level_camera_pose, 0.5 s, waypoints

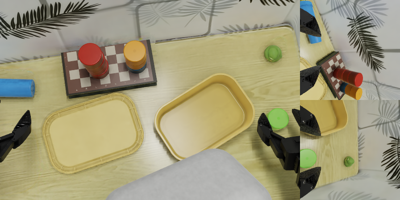R 312 1017 176, -10 66 75, 99 0 13, 70. L -303 922 172, 27 58 77, 94 0 -33, 65. Camera 1119, 0 98 20, 100 0 0
R578754294490566575599500513070 L424731293527558577594500467065

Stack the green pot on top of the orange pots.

R584765292495566575600500507070 L424731293527558576594500466066
